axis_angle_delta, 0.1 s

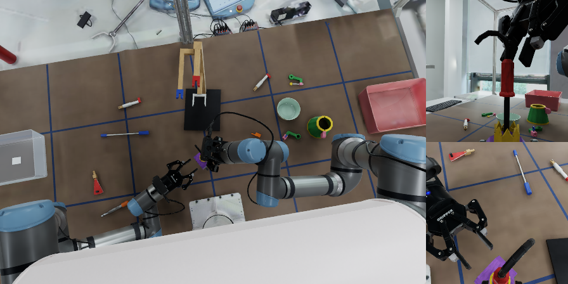R 296 -1 298, 16 47 -87, 95 -32 0, 31. L 276 70 196, 44 -90 1, -90 -44 2, 48. Camera 155 -8 1347, 18 -3 -98, -18 -98 -1

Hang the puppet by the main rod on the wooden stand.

right position: 0.1 0.6 -0.6; rotation: 0.91 -0.38 0.19 0.3; gripper: 3.1
left rotation: 0.58 -0.79 0.18 0.1; gripper: 4.8
